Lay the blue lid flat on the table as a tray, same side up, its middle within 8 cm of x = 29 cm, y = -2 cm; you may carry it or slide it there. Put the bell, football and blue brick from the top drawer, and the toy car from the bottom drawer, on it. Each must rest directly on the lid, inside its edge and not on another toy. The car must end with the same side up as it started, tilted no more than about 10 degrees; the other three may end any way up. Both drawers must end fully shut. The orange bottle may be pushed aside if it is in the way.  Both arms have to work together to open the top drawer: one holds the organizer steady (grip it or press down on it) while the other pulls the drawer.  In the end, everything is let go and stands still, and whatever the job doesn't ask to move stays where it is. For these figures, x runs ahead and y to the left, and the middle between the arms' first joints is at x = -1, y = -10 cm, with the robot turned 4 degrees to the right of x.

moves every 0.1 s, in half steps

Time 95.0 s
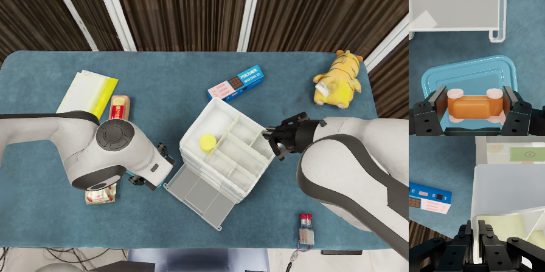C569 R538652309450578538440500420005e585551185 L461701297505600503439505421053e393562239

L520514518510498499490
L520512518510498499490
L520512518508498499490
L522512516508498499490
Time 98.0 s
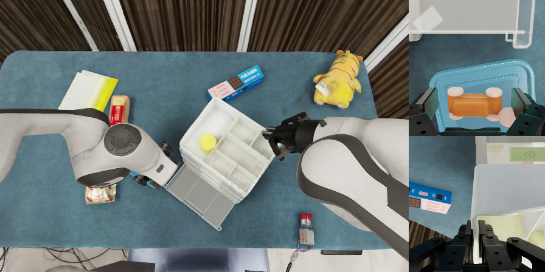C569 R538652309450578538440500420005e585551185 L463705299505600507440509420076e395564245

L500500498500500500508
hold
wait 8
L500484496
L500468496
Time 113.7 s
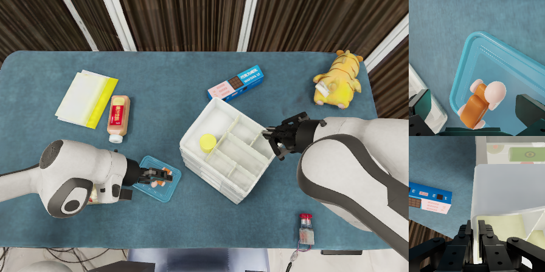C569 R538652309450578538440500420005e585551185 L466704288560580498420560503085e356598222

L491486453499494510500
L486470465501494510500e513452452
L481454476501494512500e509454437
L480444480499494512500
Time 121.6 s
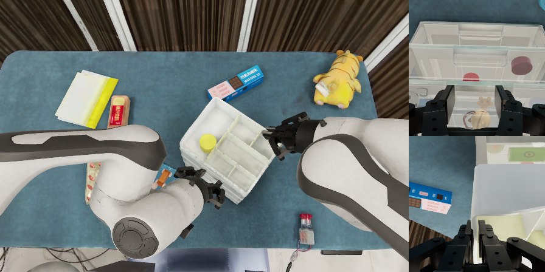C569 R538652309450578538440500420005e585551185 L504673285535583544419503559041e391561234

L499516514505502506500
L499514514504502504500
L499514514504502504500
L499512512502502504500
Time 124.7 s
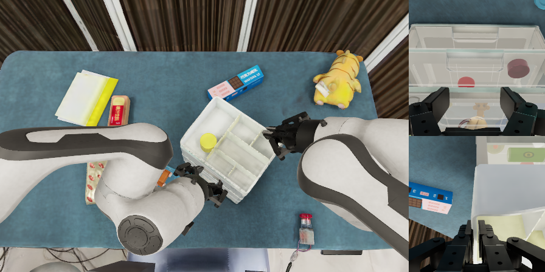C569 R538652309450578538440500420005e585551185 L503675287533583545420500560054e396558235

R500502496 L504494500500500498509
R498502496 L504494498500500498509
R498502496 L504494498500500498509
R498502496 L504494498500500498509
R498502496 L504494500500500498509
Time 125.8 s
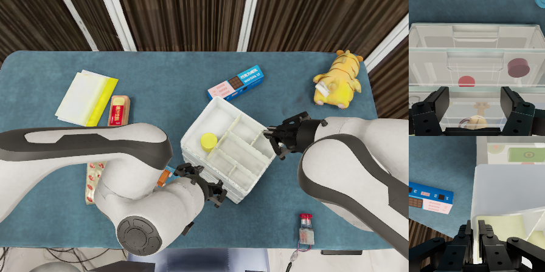C569 R538652309450578539439500420005e585551185 L503675287534582546420500560053e395558235

R495502494 L502498500500500500510
R495502494 L502498500500500500510
R495502494 L500498500500500500510
R495502494 L500498500500500500510
R495502494 L495498494500500500510
R495502494 L493498489500500500510
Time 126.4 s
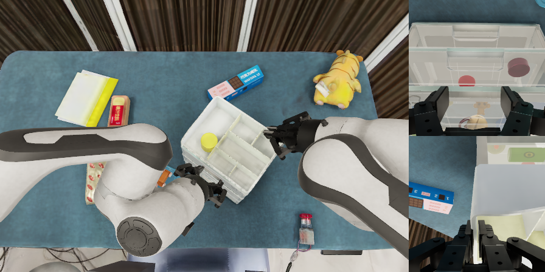C569 R539652309450577539439500421005e585551185 L503674287534582546420500560053e395559234

R495502494 L486498481498500500510
R495502494 L481500476496500502510
R495502494 L477504468494500503510
R495502494 L472506465494502505510
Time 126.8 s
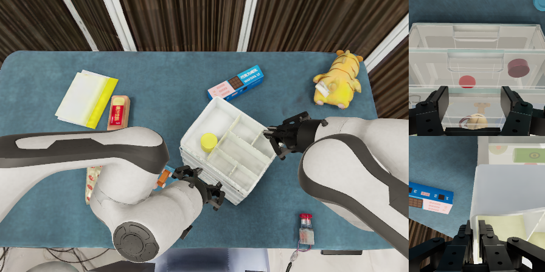C569 R539652309450577538439500420005e585551185 L502673285534582546420500559053e393558232

R495502494 L470508461492502505510e482498462
R495502494 L468510459492502505510e480498462
R495502494 L467512457490502505510
R495502494 L470512459490502505510
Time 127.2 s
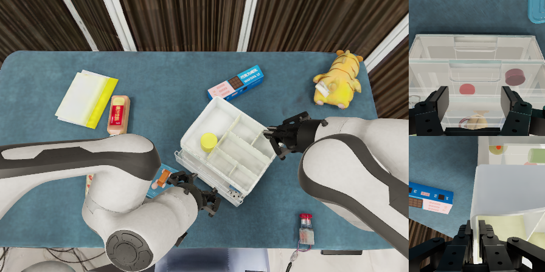C569 R538652309450577538439500420005e585551185 L499673281532583545420499559053e391558227

R495502494 L474512464490502505510
R495502494 L476514466492502505510
R495502494 L477514468492502503510
R495502494 L477516468492500505510
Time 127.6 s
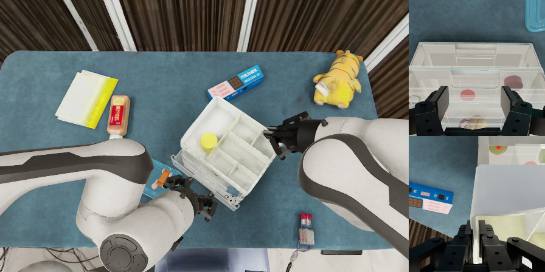C569 R538652309450577538439500420005e585551185 L497673279532584544420499560053e389559224

R495502494 L479516470492500505510e492500479
R495502494 L479516470492500505510
R495502494 L479516468494500503510
R495502494 L479516468494500503510
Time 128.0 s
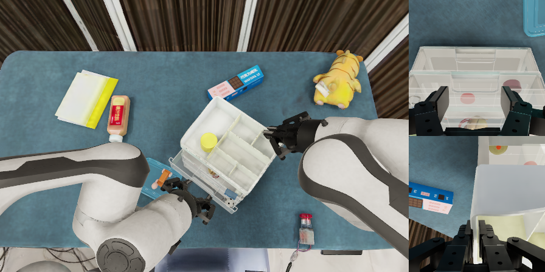C569 R538652309450577538439500420005e585551185 L496673277531585543420499560053e387559222

R496502496 L481516472494502503510
R496502496 L483516476494502503510
R496502496 L486516479494502503510
R496502496 L488516481494500503510
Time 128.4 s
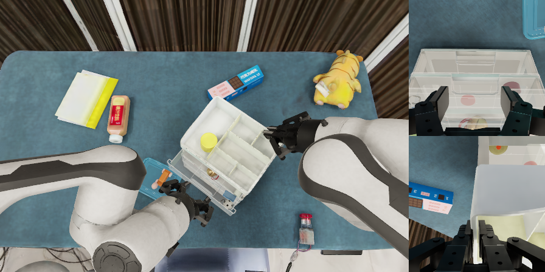C569 R538652309450577538439500420005e585551185 L495673276531585543420499560053e386559220

R495502494 L488516481494500503510
R496502496 L488516481494500503510
R496502496 L488516481494500503510
R498502496 L490516483494500503510
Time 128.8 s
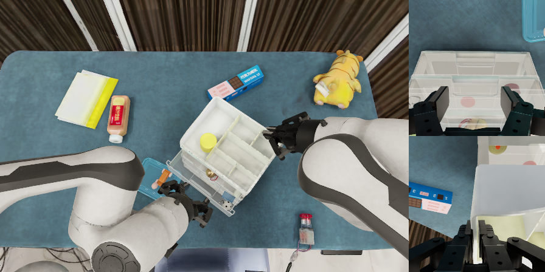C569 R538652309450577538440500420005e585551185 L494674275531585542420500560053e385560220

R500502496 L493514487494500503510
L497512488496502502510
L497510492498502502510
R504502500 L499508494498502502510
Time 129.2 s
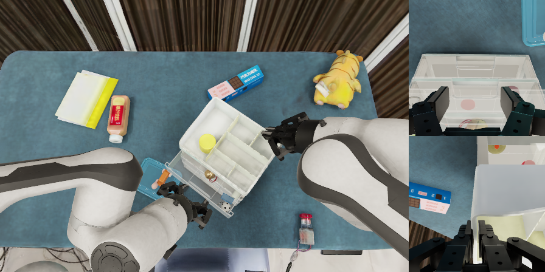C569 R537652309449578538440500420005e585551185 L494674274531586541420500559053e385560219

R504502500 L499508494498502502510
R504502500 L499508494498502502510
R504502500 L499508494498502502510
R504502500 L499506494498502502510
R504502500 L500506496498502502510
R504502502 L502504496500502500510
R506502501 L502504498500502500510
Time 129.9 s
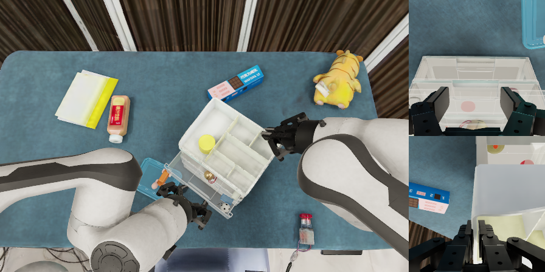C569 R537652309449577537441499420005e586551185 L493675274530586540420500560053e385560219

R506502501 L502504498500502500510e510492501
R506502501 L502502498500502500509
R506502503 L502502500500502500509
R506502503 L502502500500502500509
R506502503 L502502500500502500509
R506502503 L502502500500502500509
R506502503 L502502500502502500509
R506502503 L502502500502502500509
R506502503 L502502500502502500509
R506502503 L502500500502500500509
R506502503 L502500500500500500509
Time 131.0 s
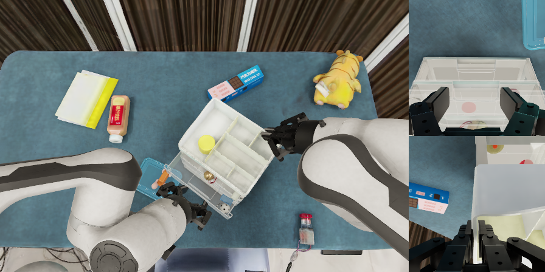C569 R537652308449577537441499419005e586551184 L493675274531586540420501560054e385559219

R506502503 L502500500500500502509
R506502503 L502500500502500502509
R506502503 L502498500502500502509
R508502503 L502498500500498500509
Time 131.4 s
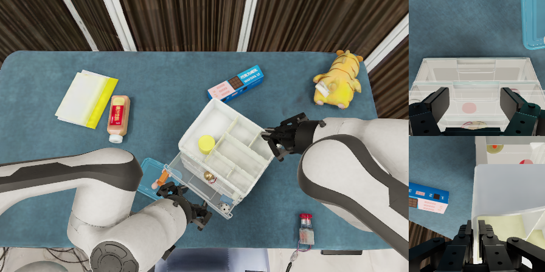C569 R537652308449577537441499419005e586551184 L493675274531586540421500561054e386559219

R508502503 L502498500500498500509
R508502503 L502496502500496498509
R508502503 L502496502500496498508
R508502503 L502494502500496496508
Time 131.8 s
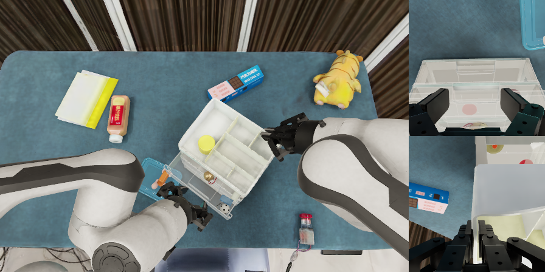C569 R537652308449577537441499419005e586551184 L493676273530586540421498562055e387558219

R508502503 L502494502500496496508
R508502503 L502494502500496496508
R508502503 L502494502500496496496
R508502503 L502494502
R506502503 L502496502
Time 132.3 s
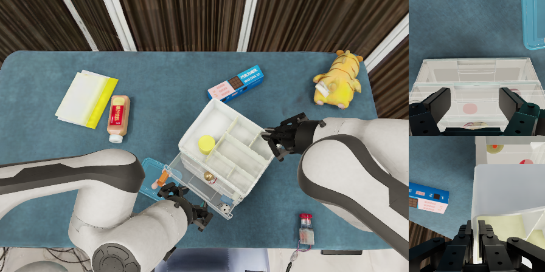C569 R537652308449577537441499419005e586551184 L494675273530586540421499561051e387558219

R506502503 L500496504
R508502503 L498498502
R508502503
R506502503
R506502503
R506502503
R506502503
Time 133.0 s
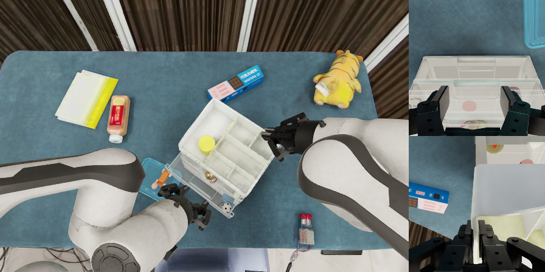C569 R537652308449577537441499419005e586551184 L494675274531586541420500560051e387558219

R506502503
R506502503
R506502503 L491504493496500504500
R506502503 L484504486493500507500
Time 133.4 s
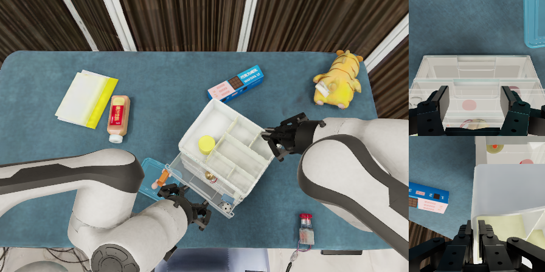C569 R537652308449577537441499419005e586551184 L494675274531586541420500560051e386559219

R506502503 L480502478487500511500
R506502503 L475500472484500516500
R506502503 L473492471481500526500
R506502503 L473486471477498535500
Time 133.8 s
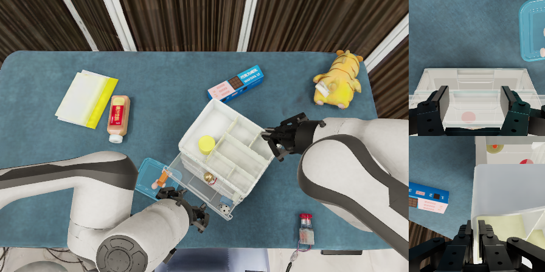C569 R537652308449577537441499419005e586551184 L492675271525590535419499559051e383561218

R506502503 L475476474474498539500
R506502503 L482468482474498541500
R506502503 L493442493472500535500
R506502503 L500420500469500531500e509506551
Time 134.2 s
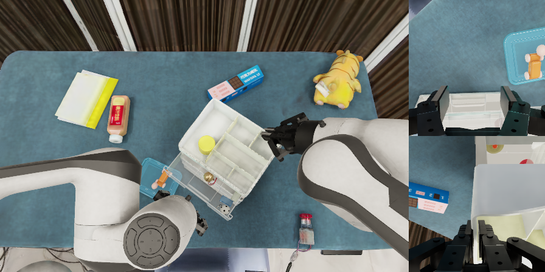C569 R537652308449577537441499419005e586551184 L487671266503598520419491558051e380564221

R506502503 L514410517470502523500e518500552
R506502503 L523408528473502515500
R506502503 L534434539480502504500
R506502503 L537462544487500495500
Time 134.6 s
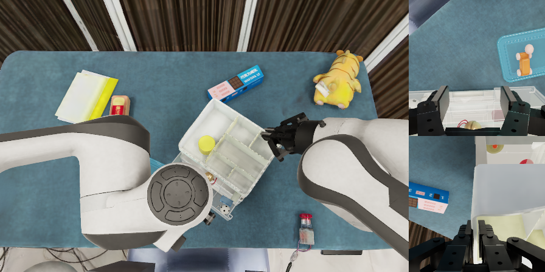C569 R537652308449577537441499419005e586551184 L490659269497600509420492560051e381565228

R506502503 L535486543491500493500
R506502503 L530498537493500495500
R506502503 L532500533495500494500
R506502503 L531498531
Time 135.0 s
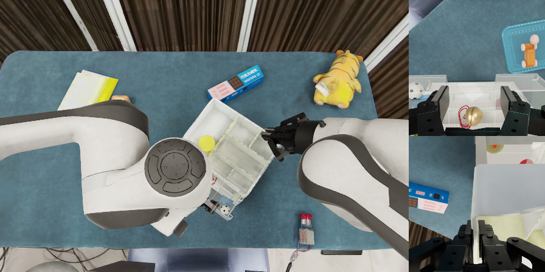C569 R537652308449577537441499419005e586551184 L492658273501600506420498560051e381566231

R506502503 L529498531500500496500
R506502503 L529498531e541472506
R506502503 L528500533502500498500
R506502503 L528500533
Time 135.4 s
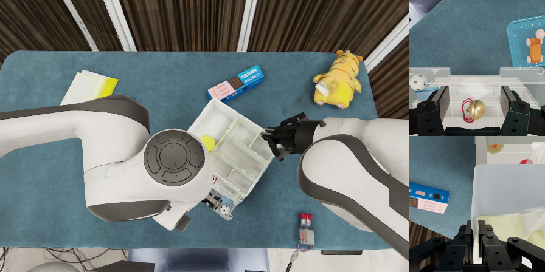C569 R537652308449577537441499419005e586551184 L494658275504600504420500560051e382566233

R506502503 L523500532
R506502503 L519498530
R506502503 L515498527
R506502503 L515500527
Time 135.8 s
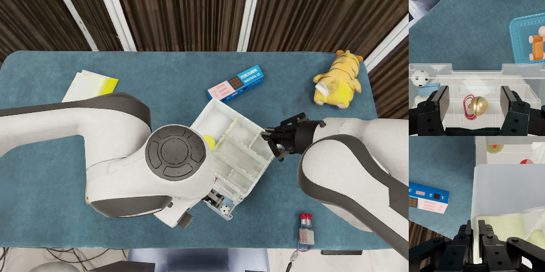C569 R537652308449577537441499419005e586551184 L495657275505600504420502560051e382566234

R506502503 L515500525
R506502503 L515500525
R506502503 L510502521
R506502503 L503506514
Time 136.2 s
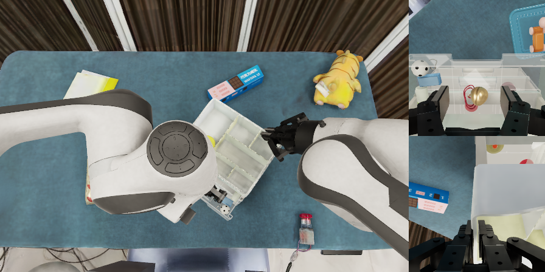C569 R537652308449577537441499419005e586551184 L497656278506600506420502560051e384565234

R506502503 L498508504
R506502503 L498508498
R506502503 L498506496
R506502503 L498500496
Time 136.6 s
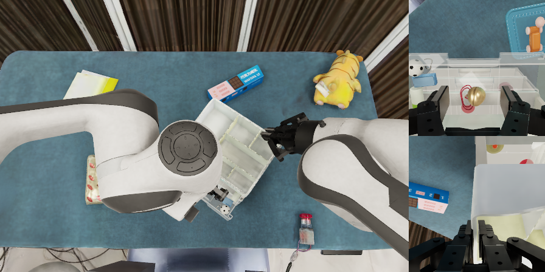C569 R537652308449577537441499419005e586551184 L497658279503600506420499560051e388562233

R506502503 L498498496
R506502503 L498496496
R506502503 L498496496
R506502503 L498496496
R506502503 L498496496
R506502503 L496496498
R506502503 L496498498
R506502503 L496498498
R506502503 L496498498
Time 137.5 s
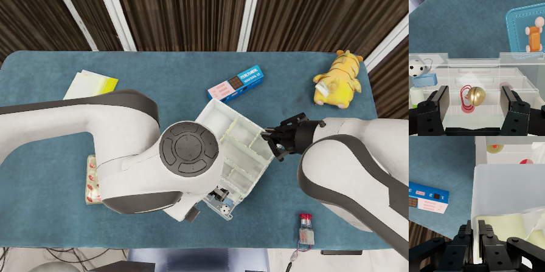C569 R537652308449577537441499419005e586551184 L497658279503600506420498560051e388562233

R506502503 L498498496
R506502503 L498498496
R506502503 L498500496
R506502503 L497500494
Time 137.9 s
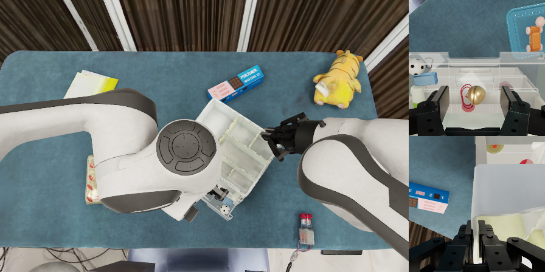C569 R537652308449577537441499419005e586551184 L497657279504600506420499560051e388562233

R506502503 L498502496
R506502503 L498502496
R506502503 L498504498
R506502503
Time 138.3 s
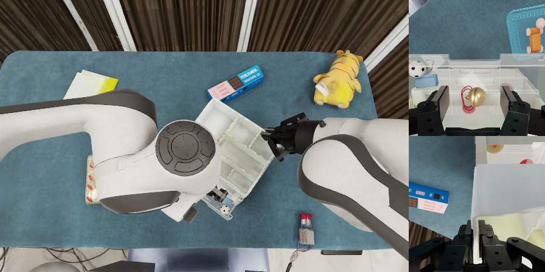C569 R537652308449577537441499419005e586551184 L497657278504600506420499560051e387562233

R506502503
R506502503
R506502503
R506502503
R506502503 L502508502
R506502503 L502516500
R506502503 L502526500
R506502503 L502532502500498498500
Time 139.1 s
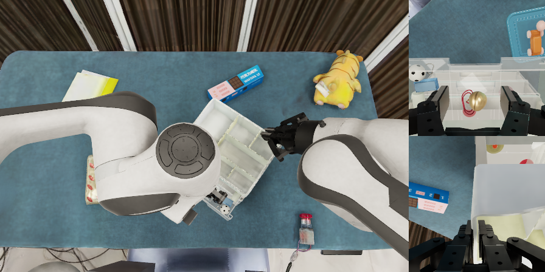C569 R537652308449577537441499419005e586551184 L497659277503600505420500560051e387562233

R506502503 L503538506
R506502503 L503540510
R506502503 L503540512
R506502503 L503540512
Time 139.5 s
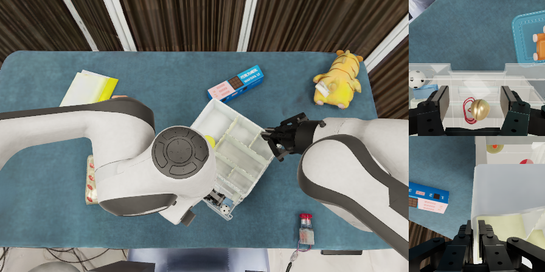C569 R537652308449577537441499419005e586551184 L496662276505600503420503560051e387563233

R506502503 L496532502504498504500
R506502503 L489524493503498506500
R506502503 L484518486503496506500
R506502503 L478514480501496508500
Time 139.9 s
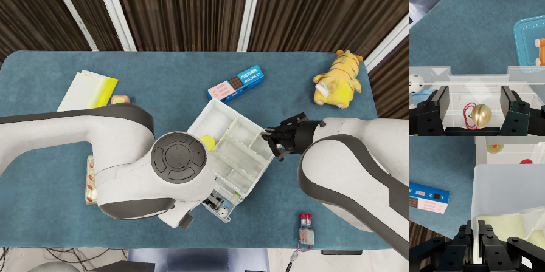C569 R537652308449577537441499419005e586551184 L495665274505600502420502561051e386563233

R506502503 L473510475501496508500
R506502503 L471506469501496506500e471518491
R506502503 L470502465498494504500e463526492
R506502503 L472500463496494502500
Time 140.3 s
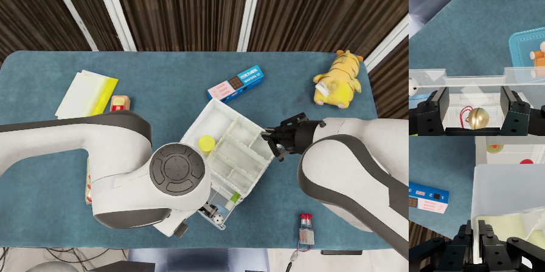C569 R537652308449577537441499419005e586551184 L491666270501600501421500561051e384564231

R506502503 L472500463498494500500
R506502503 L474500464498494500500
R506502503 L477500470500494500500
R506502503 L481500474500494500500
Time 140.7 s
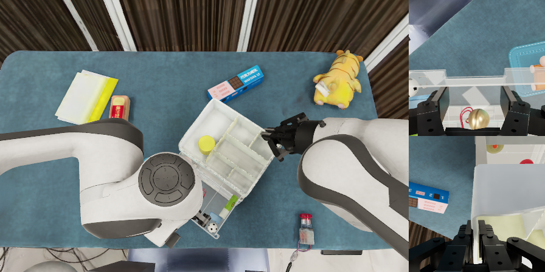C569 R537652308449577537441499419005e586551184 L488666265500600499421501562051e379567229

R506502503 L488500483502492500500
R506502503 L493502491502492500500
R508502503 L500490500502492500500e487516511
R508502503 L505480506e490516517
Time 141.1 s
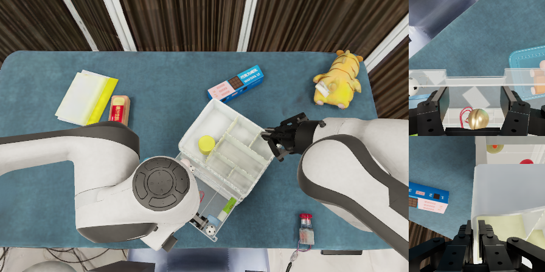C569 R537652308449577537441499419005e586551184 L487666264501600499421501561051e377568228

R508502503 L513462513
R508502503 L522448522
R508502503 L535434528
R508502503 L543428530
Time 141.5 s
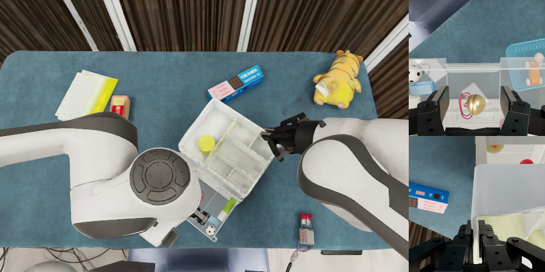C569 R537652308449577537441499419005e586551184 L488659267501600501420501560051e376570229

R508502503 L536446520
R508502503 L525468511
R508502503 L517488504498496504500
R508502503 L510498501496496504500
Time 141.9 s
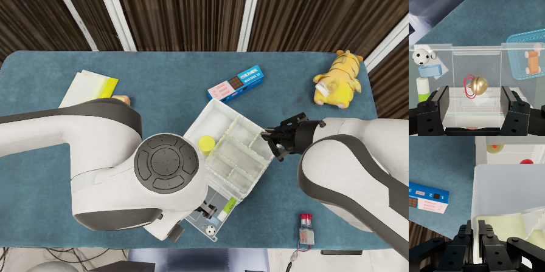C569 R537652308449577537441499419005e586551184 L491654269502600501420501561051e377570231

R508502503 L508500499496496504500
R508502503 L510500499496496504500
R508502503 L510500501
R508502503 L509500505
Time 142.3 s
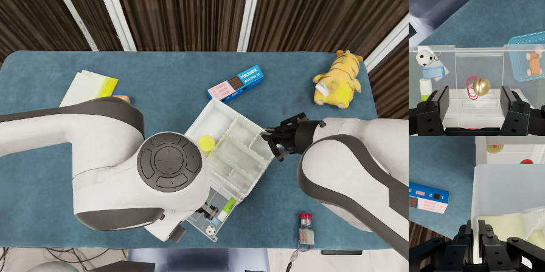C569 R537652308449577537441499419005e586551184 L491654268502600500420501560051e378570232

R508502503 L505504506
R508502503 L501506506
R508502503 L498506504
R508502503 L498504502
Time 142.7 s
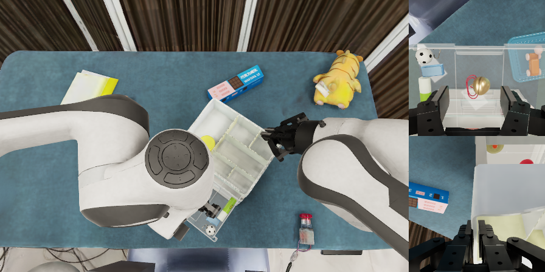C569 R537652308449577537441499419005e586551184 L492654269500600499419500559051e380568233

R508502503
R508502503
R508502503
R508502503
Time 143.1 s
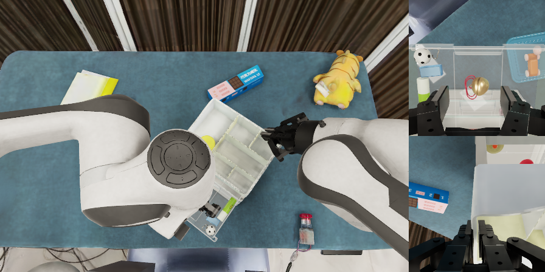C569 R537652308449577537441499419005e586551184 L492654269499600500419500559051e380568233

R508502503 L503520510502488498490
R508502503 L506540521502474498490
R508502503 L505558528502468500491
R508502503 L501570530502470502500
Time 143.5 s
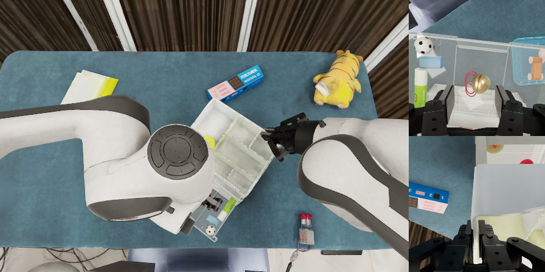C569 R537652308449577537441499419005e586551184 L493658272501600498413502549041e382566233

R508502503 L498556522504480504500
R508502503 L499550514506490503500
R508502503 L501544506506498503500
R508502503 L500534502506502501500
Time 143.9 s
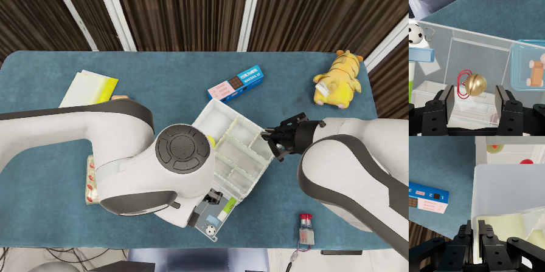C569 R537652308449577537441499419005e586551184 L493665274500600498409501542041e387563234

R508502503 L500532500506502501500e504504516
R508502503 L500530500506502499500e502506516
R508502503 L502524500
R508502503 L502524498
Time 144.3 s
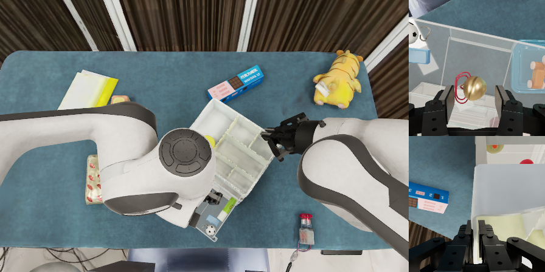C569 R537652308449577537441499419005e586551184 L493668274500600498409501541041e388562235

R508502503 L500524500
R508502503 L500524500504504500500
R508502503 L500526500504504500500
R508502503 L502528498506504499500
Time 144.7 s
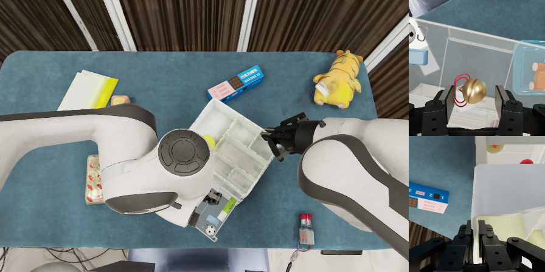C569 R537652308449577537441499419005e586551184 L493670274500600497409501541041e389563236

R508502503 L502526498506504499500
R508502503 L500522498506504501500
R508502503 L500516498506504501500
R508502503 L500512500506504501500
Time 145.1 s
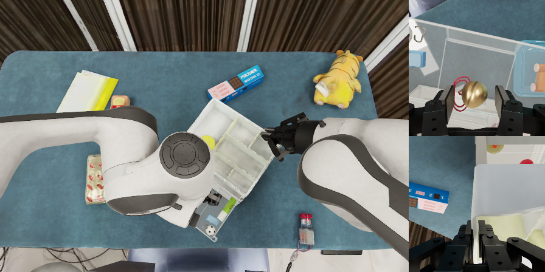C569 R537652308449577537441499419005e586551184 L493672274500600498409501541041e390562236

R508502503 L502510500506504499500
R508502503 L500508500506504499500
R508502503 L500508500506504499500
R508502503 L500508498
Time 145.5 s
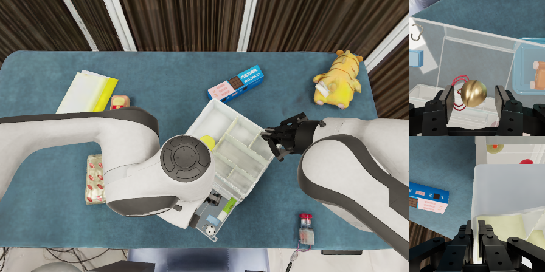C569 R537652308449577537441499419005e586551184 L493672274500600500409500542041e390562236

R508502503 L502506496
R508502503 L502504498
R508502503
R508502503
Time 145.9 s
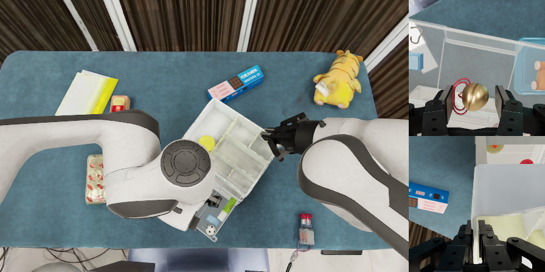C569 R537652308449577537441499419005e586551184 L493673274500600500410500543041e390562236

R508502503
R508502503
R508502503 L500498500498500500460
R508502503 L500498500498500500460
R508502503 L500498500500500500461
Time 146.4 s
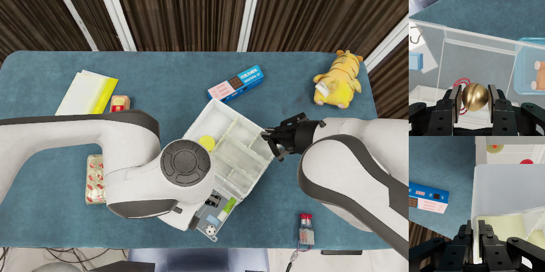C569 R537652308449577537441499419005e586551184 L493673274500600500410500543026e390562236

R508502503 L500498500500500500474
R508502503 L500498500500500500474
R508502503 L500498500500500500474
R508502503
R508502503
R508502503
R508502503
R508502503
R508502503
R508502503
R508502503
R508502503
R508502503
R508502503
R508502503
R508502503
R508502503
R508502503
R508502503
R508502503
R508502503 L500478500
R508502503 L500458500
R508502503 L479434508496486498490
